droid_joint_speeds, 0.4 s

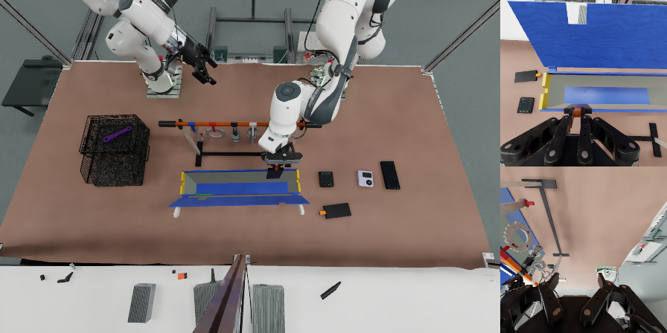R joints 63 -36 -10 -150 25 142 124, 255 -119 380, 1 59 -81, -100 -1 -1, 85. L joints -59 24 28 -98 0 134 -39, 608 136 258, 32 1 -95, 3 -100 0, 17. Camera 868 27 1050, -31 0 -95, -1 100 0

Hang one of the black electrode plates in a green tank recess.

[0.00, 0.00, 0.00, 0.00, 0.00, 0.00, 0.00, 0.04, 0.01, 0.02, -0.01, -0.02, 0.00, 0.04, 0.00, 1.00]
